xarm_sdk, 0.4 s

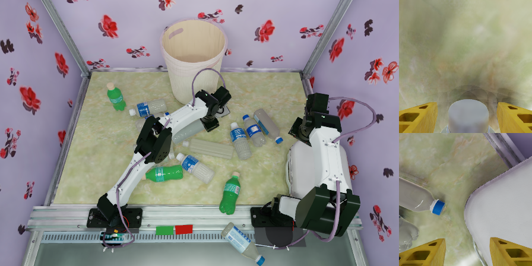R 260 -396 172, 34 -25 -91, -58 -81 1, 37. L 415 -48 28, 31 1 -95, -83 -49 -28, 50. Camera -165 0 946, 49 -1 -87, -1 -100 1
right.set_servo_cartesian([259.7, -395.6, 172.4, 179.3, -24.9, -35.4])
right.set_gripper_position(334)
left.set_servo_cartesian([414.5, -48.5, 27.9, -163.8, -8.5, -61.7])
left.set_gripper_position(450)

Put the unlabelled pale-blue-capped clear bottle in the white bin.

right.set_servo_cartesian([259.9, -395.6, 172.5, 179.4, -24.9, -35.4])
right.set_gripper_position(329)
left.set_servo_cartesian([414.3, -49.2, 29.5, -163.8, -8.5, -61.7])
left.set_gripper_position(73)
